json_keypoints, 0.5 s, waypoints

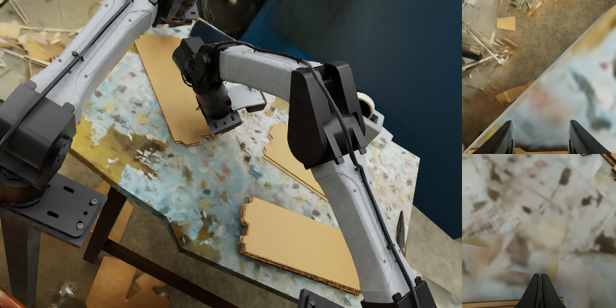R 386 25 15, 34 -45 -83, -76 -65 4, 2. L 567 261 27, 22 21 -95, 66 -75 -2, 40. Camera -211 135 726, 59 -16 -79, 28 -88 39
{"right": {"points": [345.6, 78.0, 114.8, 394.4, 31.8, 14.8, 377.7, 17.4, 15.7]}, "left": {"points": [540.9, 235.4, 141.6, 587.0, 238.2, 26.8, 547.6, 283.4, 27.8]}}

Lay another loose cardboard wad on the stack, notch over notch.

{"right": {"points": [351.1, 82.7, 152.0, 401.3, 40.0, 51.1, 384.9, 25.6, 51.4]}, "left": {"points": [540.9, 235.2, 141.5, 586.8, 238.5, 26.8, 547.9, 283.1, 27.8]}}
